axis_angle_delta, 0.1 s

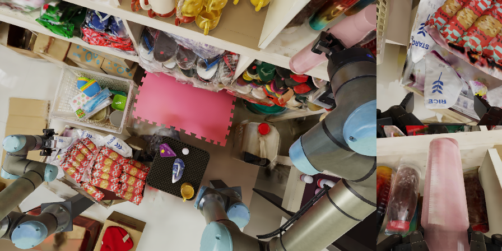R 584 -623 732, 74 -35 -58, 42 91 0, 51. L 412 487 -37, 0 0 -100, -99 15 0, 87. Camera 372 -231 1202, 6 -4 -100, -8 -100 4

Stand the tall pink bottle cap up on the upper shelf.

right position: 2.5 -1.2 -0.3; rotation: -0.61 -0.61 0.51 0.2; gripper: 1.1
left position: 0.0 0.0 0.0; gripper: 8.7
